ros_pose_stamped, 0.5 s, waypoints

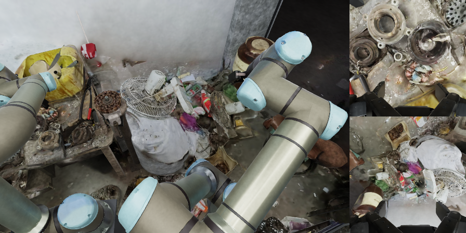R 375 -338 414, 48 2 -88, 0 100 2, 88. L 517 593 152, 18 -1 -98, 30 95 5, 87. Camera -161 -45 1002, 56 -3 -83, -6 -100 0
right_pose: {position: {x: 0.3751, y: -0.3378, z: 0.4139}, orientation: {x: 0.002, y: 0.969, z: 0.011, w: 0.247}}
right_gripper: {position: 0.0876}
left_pose: {position: {x: 0.5169, y: 0.5929, z: 0.1517}, orientation: {x: 0.153, y: 0.984, z: 0.010, w: 0.089}}
left_gripper: {position: 0.0871}

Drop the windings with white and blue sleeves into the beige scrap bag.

left_pose: {position: {x: 0.5369, y: 0.6182, z: 0.1222}, orientation: {x: 0.150, y: 0.985, z: 0.014, w: 0.090}}
left_gripper: {position: 0.0876}
